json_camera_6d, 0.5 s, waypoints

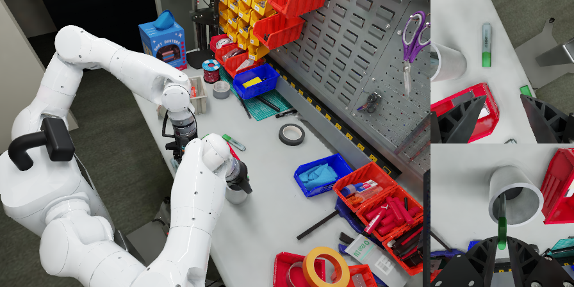R 99 117 883, 43 28 86, -46 -75 47, 11. L -84 74 938, 10 75 66, -99 9 5, 46. Camera 902, -1 -63 -78
{"right": {"position": [0.099, 0.117, 0.883], "rotation": [-0.780, 0.596, 0.192, -0.458, -0.752, 0.474], "gripper": 0.011}, "left": {"position": [-0.084, 0.074, 0.938], "rotation": [0.018, 0.660, -0.751, -0.995, 0.089, 0.054], "gripper": 0.046}}

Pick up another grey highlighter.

{"right": {"position": [0.096, 0.120, 0.878], "rotation": [-0.788, 0.589, 0.179, -0.451, -0.751, 0.483], "gripper": 0.026}, "left": {"position": [-0.084, 0.075, 0.938], "rotation": [0.018, 0.660, -0.751, -0.995, 0.088, 0.054], "gripper": 0.046}}
